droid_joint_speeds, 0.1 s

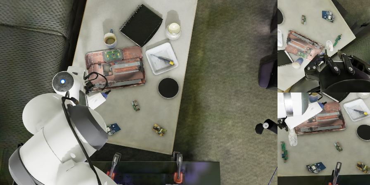R joints 39 55 -5 -118 28 173 -27, 441 266 163, 0 0 -100, -58 82 0, 50. Camera 265 20 1470, 15 0 -99, 0 -100 0

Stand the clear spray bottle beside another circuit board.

[-0.05, 0.22, 0.04, 0.16, 0.00, 0.06, -0.01, 0.44]
